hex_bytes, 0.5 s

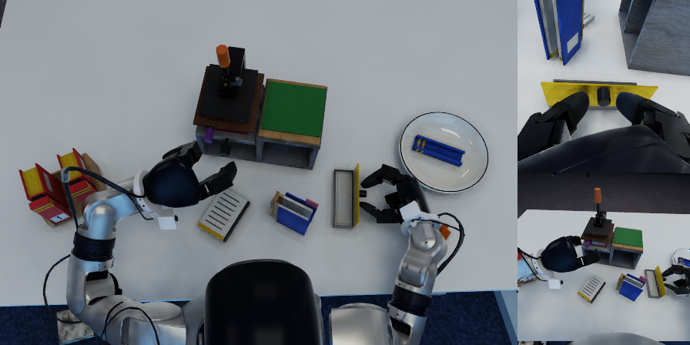R 210 807 260, -86 46 21, 16 -16 97, 28, tips -13 66 129, -14 102 127, -49 43 59. L -86 714 282, 45 61 65, 89 -39 -25, 81, tips 15 35 127, 15 129 136, 46 40 57. Camera 849, 0 93 36, 100 0 0

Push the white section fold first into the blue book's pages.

8058036F97F97FD7FCA1D80080080080080080080080080057784F90D91D562B711BE800800800800800800800800800
